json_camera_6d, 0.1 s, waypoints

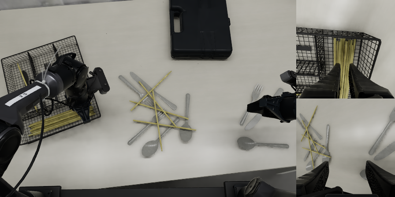R 313 32 750, -51 9 85, 85 22 49, 59. L -208 22 827, -13 40 91, 39 86 -32, 14. Camera 849, 2 -37 -93
{"right": {"position": [0.313, 0.032, 0.750], "rotation": [0.145, -0.972, 0.187, 0.846, 0.220, 0.486], "gripper": 0.059}, "left": {"position": [-0.208, 0.022, 0.827], "rotation": [0.912, -0.312, 0.267, 0.389, 0.864, -0.320], "gripper": 0.014}}

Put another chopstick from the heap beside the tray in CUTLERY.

{"right": {"position": [0.312, 0.031, 0.749], "rotation": [0.149, -0.972, 0.183, 0.847, 0.221, 0.483], "gripper": 0.060}, "left": {"position": [-0.178, 0.008, 0.790], "rotation": [0.829, -0.477, 0.290, 0.550, 0.790, -0.271], "gripper": 0.015}}
